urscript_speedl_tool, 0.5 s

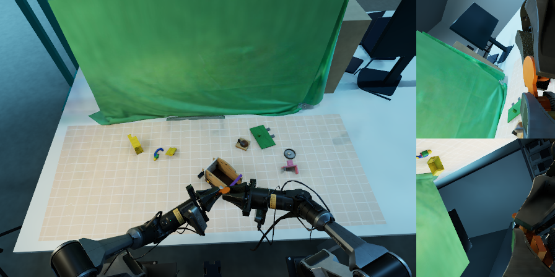R 48 779 311, -95 20 22, -29 -38 -88, 26. L 12 784 317, 84 -5 54, 34 82 -46, 11. Camera 1027, -2 83 56, 100 2 0

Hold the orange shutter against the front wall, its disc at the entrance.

speedl(in_tool([0.000, -0.001, 0.000, 0.00, 0.01, 0.01]), a=5) # right
rq_move(255) # right
speedl(in_tool([0.000, 0.000, 0.000, 0.00, 0.00, 0.00]), a=5) # left
rq_move(255) # left
